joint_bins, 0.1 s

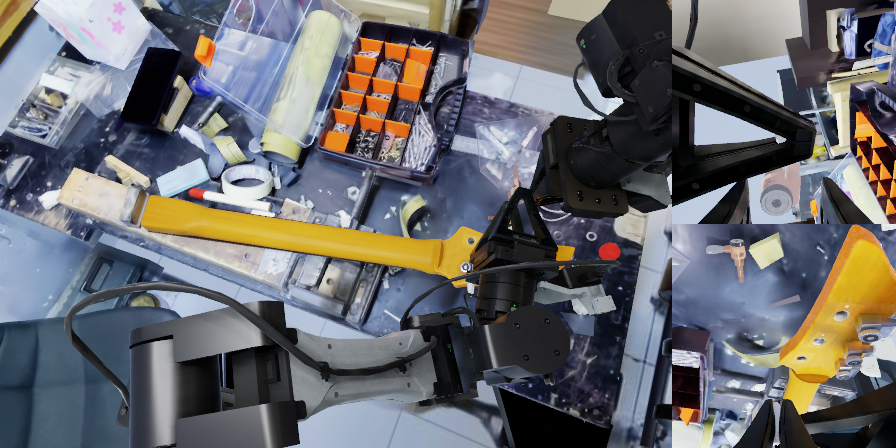R joints 27 112 110 -83 -15 108, 327 -98 195, -4 28 -96, -99 -17 -1, 5. L joints -70 114 62 47 -67 93, 308 -72 199, 100 -4 -4, -3 15 -99, 35. Camera 70 40 721, 32 16 -93, 20 -97 -10

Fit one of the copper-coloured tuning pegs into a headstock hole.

128 128 128 128 128 128 0 128 128 128 128 128 128 92
